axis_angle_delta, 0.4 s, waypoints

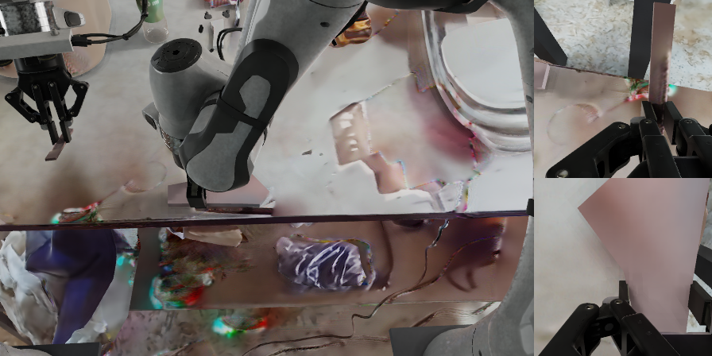R 376 77 37, -1 -1 -100, -100 4 1, 57. L 424 311 156, -57 -10 -82, -16 99 0, 16. Camera -108 0 833, 54 -5 -84, -5 -100 3

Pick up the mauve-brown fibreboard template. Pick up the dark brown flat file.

right position: -2.7 0.6 -1.6; rotation: 0.79 -0.48 0.39 0.6; gripper: 1.8
left position: 0.0 0.0 0.0; gripper: 0.0
